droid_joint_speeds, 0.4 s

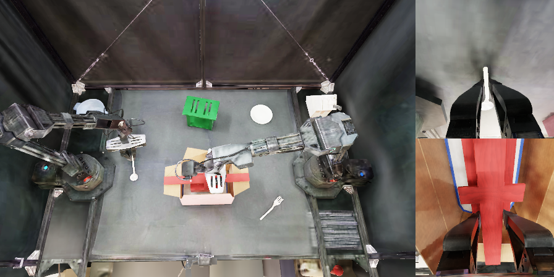R joints 7 16 -2 0 77 5, -49 -41 122, -1 0 -100, 100 2 -1, 29. L joints 40 -8 58 -16 49 -51, 73 299 13, -26 -4 -96, 18 -98 -1, 5. Camera -308 4 1033, 42 -2 -91, -2 -100 1

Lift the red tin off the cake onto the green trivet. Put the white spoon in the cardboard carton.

[0.00, -0.02, -0.07, 0.00, 0.09, 0.00, 1.00, -0.01, -0.23, -0.10, 0.05, 0.30, -0.13, 1.00]
